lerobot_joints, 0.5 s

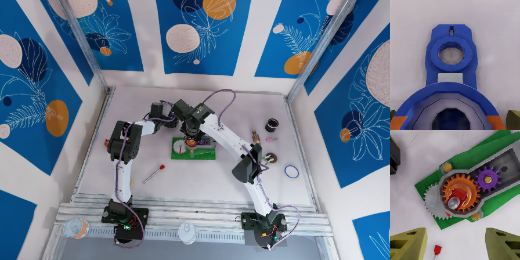R joints 50 128 137 -84 13 79, 336 29 189, 32 4 -95, -47 -86 -19, 47. L joints -11 125 76 10 8 6, 545 173 31, 72 -28 -64, -37 -93 0, 89. Camera -165 18 991, 55 0 -84, 4 -100 3
{"right_j1.pos": 49.6, "right_j2.pos": 128.1, "right_j3.pos": 136.7, "right_j4.pos": -84.4, "right_j5.pos": 13.2, "right_j6.pos": 78.7, "right_grip.pos": 50, "left_j1.pos": -11.4, "left_j2.pos": 125.0, "left_j3.pos": 75.9, "left_j4.pos": 10.1, "left_j5.pos": 7.9, "left_j6.pos": 5.6, "left_grip.pos": 96}

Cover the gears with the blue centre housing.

{"right_j1.pos": 49.6, "right_j2.pos": 128.1, "right_j3.pos": 136.7, "right_j4.pos": -84.4, "right_j5.pos": 13.2, "right_j6.pos": 78.7, "right_grip.pos": 50, "left_j1.pos": -11.4, "left_j2.pos": 125.0, "left_j3.pos": 75.9, "left_j4.pos": 10.1, "left_j5.pos": 7.6, "left_j6.pos": 5.6, "left_grip.pos": 39}
